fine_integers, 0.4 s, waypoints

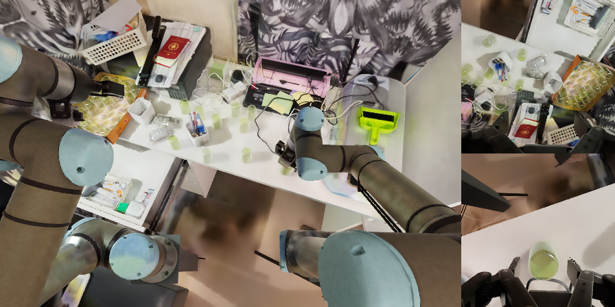R 332 -191 67, 0 0 -100, 64 77 0, 67. L 380 359 445, 51 -1 -86, 2 100 1, 88. Camera -38 26 937, 44 1 -90, -1 -100 -2
33191,-19124,6747,-10689,-29529,5,6702,37983,35910,44483,302,26013,5,8759

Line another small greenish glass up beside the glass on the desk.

33146,-19120,4704,-10678,-29501,-15,1970,37984,35909,44485,303,26012,4,8760
